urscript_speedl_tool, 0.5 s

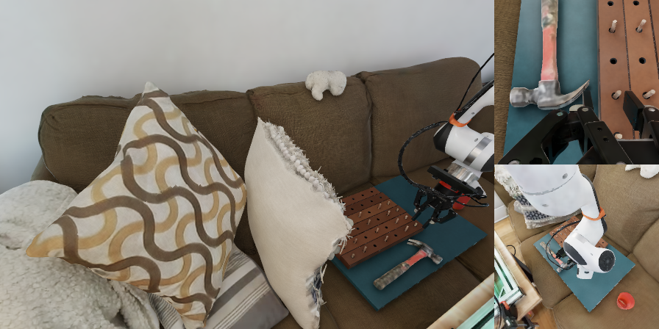R 624 757 717, -53 78 -32, -49 2 87, 37. Camera 880, 3 60 80, 100 -5 0

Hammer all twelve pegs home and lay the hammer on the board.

speedl(in_tool([0.017, -0.060, 0.010, 0.18, -0.67, 0.01]), a=5)
rq_move(147)
